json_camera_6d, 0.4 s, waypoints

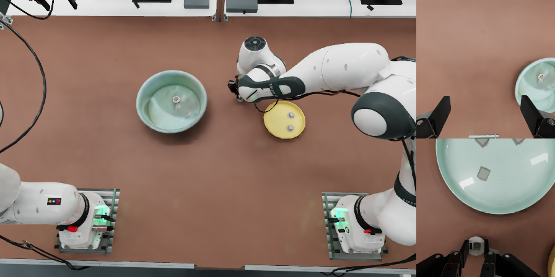R 151 -192 1138, 0 33 94, 95 31 -11, 28. L -475 -425 813, 6 31 95, 100 -2 -5, 89. Camera 1038, -1 -33 -94
{"right": {"position": [0.151, -0.192, 1.138], "rotation": [0.325, -0.892, 0.314, 0.946, 0.305, -0.113], "gripper": 0.028}, "left": {"position": [-0.475, -0.425, 0.813], "rotation": [0.000, -0.952, 0.307, 0.998, -0.018, -0.054], "gripper": 0.089}}

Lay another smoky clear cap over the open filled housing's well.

{"right": {"position": [0.176, -0.254, 1.127], "rotation": [-0.218, -0.918, 0.332, 0.976, -0.208, 0.065], "gripper": 0.028}, "left": {"position": [-0.475, -0.425, 0.813], "rotation": [0.000, -0.952, 0.307, 0.998, -0.017, -0.054], "gripper": 0.089}}
